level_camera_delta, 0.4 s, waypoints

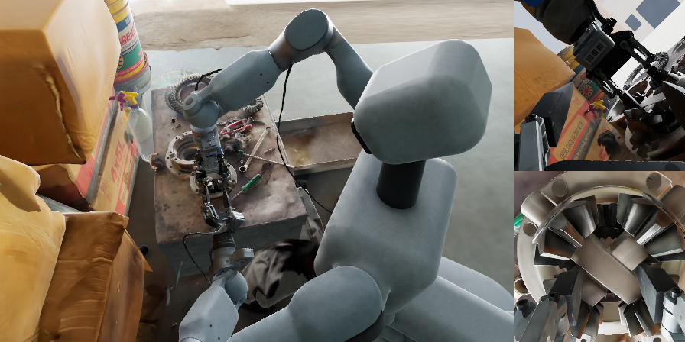R -154 927 695, 0 100 -2, -96 0 -30, 44. L -129 849 583, -18 -21 96, 65 71 28, 76. Camera 1016, 0 79 61, 100 0 0

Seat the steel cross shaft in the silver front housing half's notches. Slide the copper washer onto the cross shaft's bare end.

R500513502501500500458 L493490496502503511499
